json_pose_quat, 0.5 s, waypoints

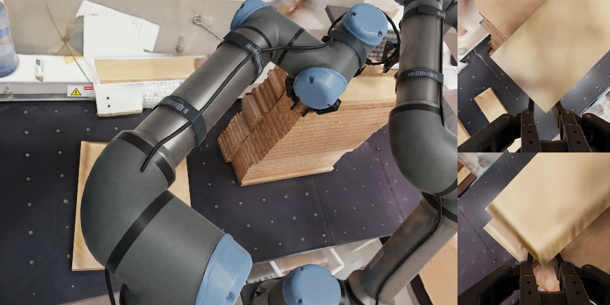R 487 -683 392, -8 7 -99, 67 75 0, 27. L 382 -333 390, 18 -18 -97, -66 -75 1, 27. Camera -100 216 1007, 47 -41 -78, -27 -91 32
{"right": {"position": [0.487, -0.683, 0.392], "rotation": [0.051, -0.356, -0.933, -0.020], "gripper": 0.027}, "left": {"position": [0.382, -0.333, 0.390], "rotation": [0.051, 0.927, -0.352, 0.118], "gripper": 0.027}}

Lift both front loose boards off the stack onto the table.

{"right": {"position": [0.486, -0.679, 0.389], "rotation": [0.053, -0.358, -0.932, -0.025]}, "left": {"position": [0.379, -0.335, 0.389], "rotation": [0.051, 0.924, -0.357, 0.124]}}
